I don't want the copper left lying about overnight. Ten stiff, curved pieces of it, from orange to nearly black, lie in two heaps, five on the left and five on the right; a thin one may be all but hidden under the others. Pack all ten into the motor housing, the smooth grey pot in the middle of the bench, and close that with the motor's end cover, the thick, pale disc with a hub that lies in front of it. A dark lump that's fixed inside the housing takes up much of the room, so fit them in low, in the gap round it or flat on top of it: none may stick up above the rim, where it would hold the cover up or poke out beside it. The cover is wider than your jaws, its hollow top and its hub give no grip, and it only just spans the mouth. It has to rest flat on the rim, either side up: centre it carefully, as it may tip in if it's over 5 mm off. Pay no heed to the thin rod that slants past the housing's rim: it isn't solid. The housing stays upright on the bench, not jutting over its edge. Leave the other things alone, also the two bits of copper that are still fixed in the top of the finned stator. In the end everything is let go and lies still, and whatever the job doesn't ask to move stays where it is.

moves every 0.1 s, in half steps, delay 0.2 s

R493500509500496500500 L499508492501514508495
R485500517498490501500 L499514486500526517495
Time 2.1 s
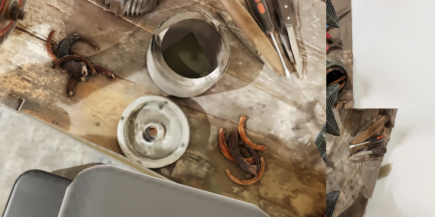C575 R620672285505556583600496497095e576667176 L496640350545547576587497450095e425655270

R479500523498486501500 L490514487500528522491e449458518
R482498524498488501500 L492512486502530521493e429444510
R479500528498486501500 L492518484502532523490
R474498532498482501500e550492513 L494520479500532523493
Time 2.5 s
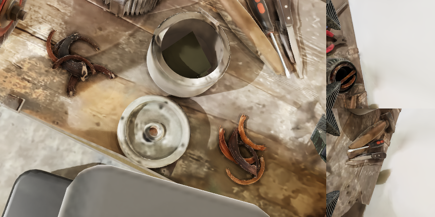C575 R617673289498557582600497504095e580666177 L496643347553552567576506435087e419650271

R473500534496480501494e553490516 L494518479500532523491e434434500
R478500532496482500494 L495518481500532523494e422414492
R474498534498482501493 L494522479500532523491
R471498535498482501495 L493528477500532523493
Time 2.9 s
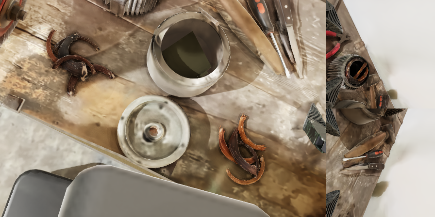C575 R611673295487559580599499517091e588665180 L495646344559560554557517419078e405636271

R473498534498482501500 L494528474499532524491e445396491
R473498534496480501500 L494528474499532524493e461400498
R473498534496482501500 L489524483501532525491
R473496536497482499500 L492524479500532523493
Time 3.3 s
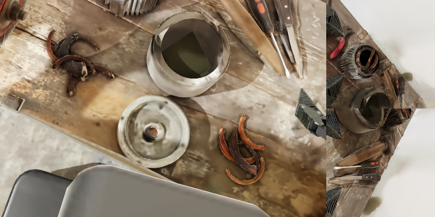C575 R604673302475560575595501531086e595664187 L495650338560571538529525408067e395618271

R473498534498482501495 L495522481500532522491
R475498535498482501495 L495520481500532522493
R473498536498480501494 L497518480500532522491
R473496534498480501500 L497518482500532522493
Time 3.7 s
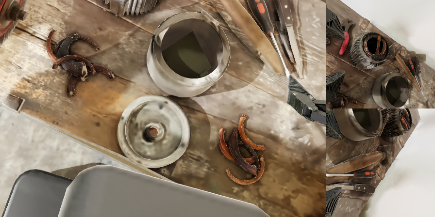C575 R599674308466561571591503541084e601662193 L493654335556579526506527404059e394611272

R474498534498482501500 L499518481500534522491
R475498535498482501500 L498518479499534520493
R474498534496482501500 L499518481499532520491
R476496531497482499500 L497520482500532522493
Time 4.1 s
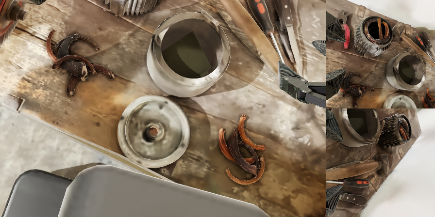C575 R592674315454562564583505555080e606659202 L492658330546588512475526407048e396611276

R477496530497482499494 L499520481499532520491
R479498528498482501494 L500520483499532520494
R482498524498482501494 L498520484500532522491
R480498521496482501500 L500520483500532522493
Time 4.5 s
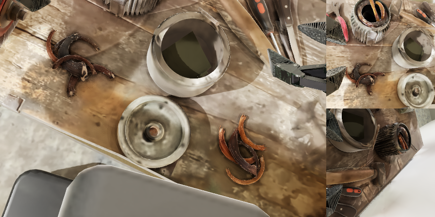C575 R588674320447563557577506564076e609656208 L491662327535594503453521414040e400613280

R483498517496482501500 L498520484499532520491
R485496517498482501500 L498520484499534520493
R488498513497484499500 L496520484500532522491
R489498511494486496500 L499522486500532522493
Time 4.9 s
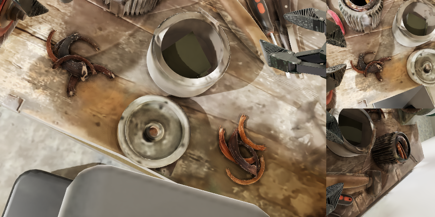C575 R583674323439563548567509573073e612653215 L490666323520598497431512428030e404614284

R492498507491490493494 L499522486499534520491e523486525
R498498505489494489494 L499520486499534520493e523480525
R497498503489494487493 L497520486510532513495
R497496503489494487500 L499526486517534504500
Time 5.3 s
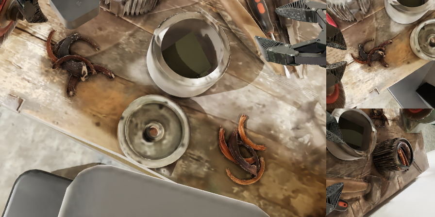C575 R581675324439570538562512578068e615648222 L490670320503600495414500449020e408614288

R499496503489494487500 L495530481517534500500
R501496502488494485500 L493532477515534501500
R500496500488494485500 L493534477515534501500e476484482
R500496500489494487500 L494534479515534501500e476484482
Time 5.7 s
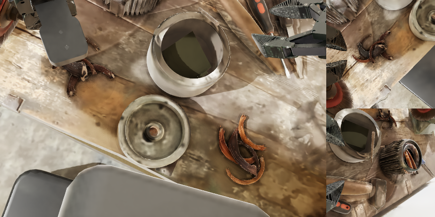C575 R580675324443577529559514579066e617643228 L490675317503600506405505470019e406613287

R502496499489494487494 L491530482517534500500
R502498499488496485494 L495530481517534500500
R501496497488496485493 L494534479515534501500
R501496497489494487500e515452528 L496536478515536501500
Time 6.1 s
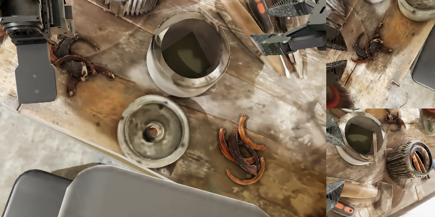C575 R579675323449584520558516580062e619636234 L489681315507598518400508495019e402611283

R503496497490494487495e515448528 L493536481515534501500
R509494496490496485500 L494536479515534501500
R505494496488494485500 L494536479515534501500
R503496497488494485500 L493536477515534501500
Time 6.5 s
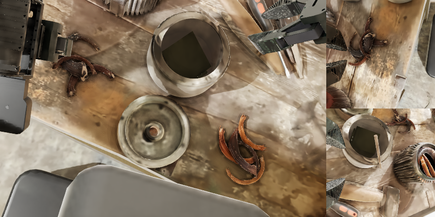C575 R579675321456589510556518581056e620629240 L489687312513595529403507522019e398611279

R500496500495496491500 L493522483508520499500
R500496500495498493500e505466513 L493520483504516500500
R502498495493498494500e508462514 L496520491509520501500
R510494498495498491500 L497522486509518501500
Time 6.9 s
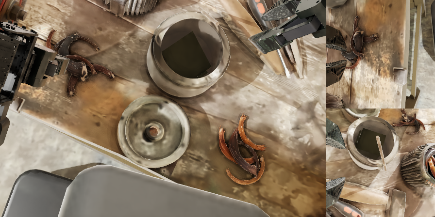C575 R578676320462593502554521582055e620622244 L489692310520592535409504541019e395610275

R509496501498500494500 L496516489504512500500
R502498499498498494494 L496514489503510501500
R499498498496498495494 L497512493504510500500
R499498498496498495500e502472510 L498514490504510500500
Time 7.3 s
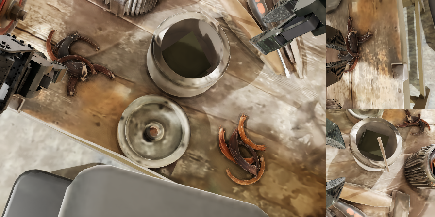C575 R579675319466594499554520582054e620618246 L489694309523590537413502549019e394610273

R502498499496498495500e504470509 L496514491504510500500
R508494499498500494500 L496512491504512500500
R504496500499500496500 L496512491503510501500
L497508493
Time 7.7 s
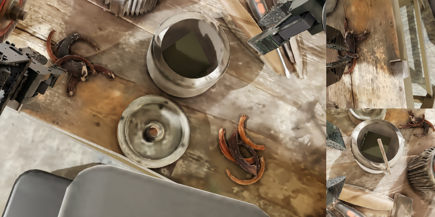C575 R579675318469595496553521582050e620615248 L489696307527588539418500557019e393610272

L498504494
L499502496
L497502497
hold
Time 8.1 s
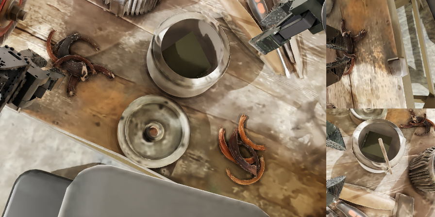C575 R579675318469595495553521582050e620614248 L489697307527588539418499558019e393610272

hold
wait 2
Re507470502
Re512440504
R512494504e512424504
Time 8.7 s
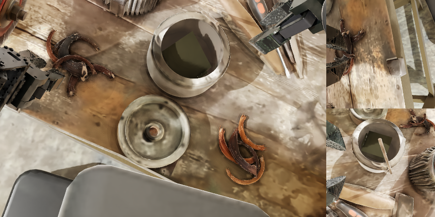C575 R578676318468595494552523582050e620610249 L488697307527588539418499558019e393610272

R516492507e508420503
R518496508502502495500e504414505
R525496514505504492500e500408504
R528496517507506491500e493402505
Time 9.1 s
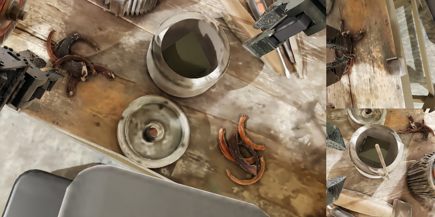C575 R576676316466594491551526582050e621601250 L488697307527588539418499558019e393610272

R518494514507504495500e487398505
R512498508e477388507
R512496508502506499500e467376509
R517492511504508499500e457376510
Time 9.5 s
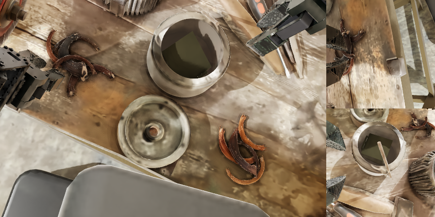C575 R577676317469595493551523583050e620590251 L488697307527588539418499558019e393610272

R523490515506510498500e450378509
R529488519507512495500e443384509
R533486524507514495500e445400506
R536482527509516496500
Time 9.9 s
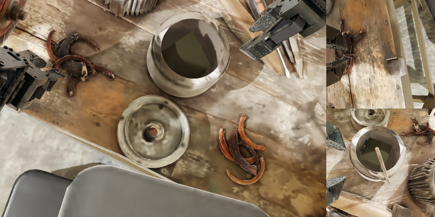C575 R575677315468594489547526584050e615577253 L488697307527588539418499558019e393610272

R540480532511518496500
R529482530510518498500e492468490
R525486525509516501500e491470493
R525486527511516500500
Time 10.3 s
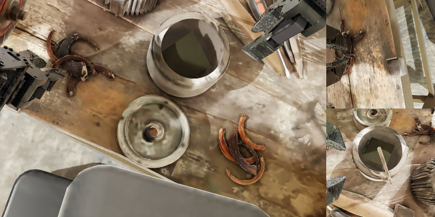C575 R576677315470595489547525584050e610570254 L488697307527588539418499558019e393610272

R528486528511518500500
R525484527511516500500
R515488518505512502500
R506492510503508503500
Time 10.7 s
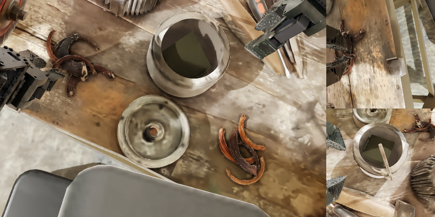C575 R579676317471595493550522584050e610568254 L488697307527588539418499558019e393610272

R501498504
hold
hold
hold
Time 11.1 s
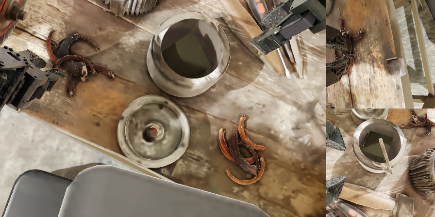C575 R579675318470595495553521582050e610567253 L488697307527588539418499558019e393610272

hold
hold
R500504489500486500500 L497516503499504498500
R500508477503470501500 L494530507499508498500
R498510468503462503500 L494538511
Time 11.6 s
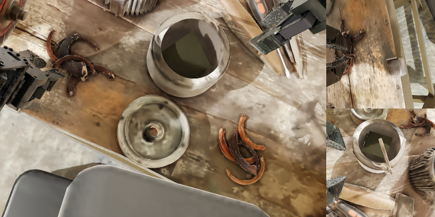C575 R580675318470595494550521584050e610567253 L489698307528588538419500559019e393610272

R500510466501462504500 L503534514
R500512468501462504495 L510526509
R498512468501462504495 L507520508
R500514466501462504495 L506512504
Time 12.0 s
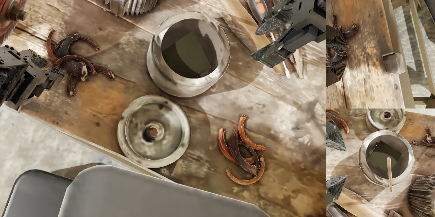C575 R579677312470595488520519596047e613567251 L489705309529588537420500561019e394612273

R500514466501462504500 L503506503
R500514466501462502500 L503502501500500500481
R500514466501462502500 L501502502500500500481
R498514467501462504500 L503500501500500500488
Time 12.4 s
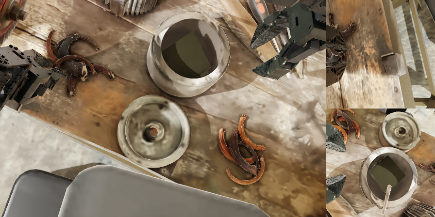C575 R579679306473595482491517598044e615569249 L489706310529588537421500561009e395613273

R500516466501464504500 L501500502500500500494
R500516466501464504495 L504482500500502500494
R500514466501462504495 L507464502500502500494
R500514468501462504494 L518450508503506501494
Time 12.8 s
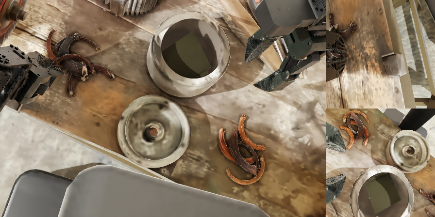C575 R579682300477594477464514592042e616570249 L489705309529589536421501561006e395613274

R501516470503462501500 L528446511504508500494
R501516470503462501500 L547444512504512500494
R497516471501462504500 L556444512503514503494
R497516471501462504500 L564446516504516500494
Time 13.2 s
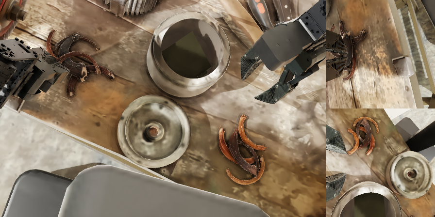C575 R579684295482595474442511581037e617572249 L494697309529589535424499565006e398612277

R498516473503462503500 L567448517504516500494
R496510484501478502500 L541468512504508500494
R495510482501478502495 L544468515504510500494
R498514479503466501495 L553466509501514504494
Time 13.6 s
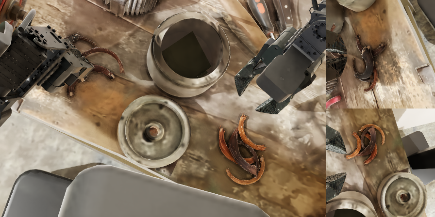C575 R579687289487595471423509564037e617574250 L505688310531589532432497573006e407613287

R496510484501478502500 L544468513503510501494
R495512482499478503500 L544472515504508500494
R498516477499466503500 L556470511503512501494e555506537
R496512484499478503500 L546476508502510499494
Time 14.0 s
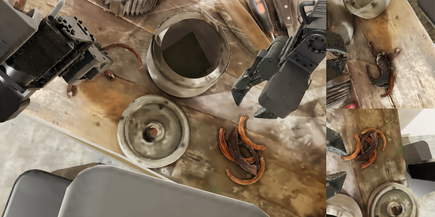C575 R579688286491595471414507550033e616575251 L513684311531590531436495577006e414614293

R496512484497478503500 L546480512503510501494
R498516479497466503500 L559484514503516503494
R497520475497460503500 L577484515503520503494
R495520476500462504500 L575490516504520505494
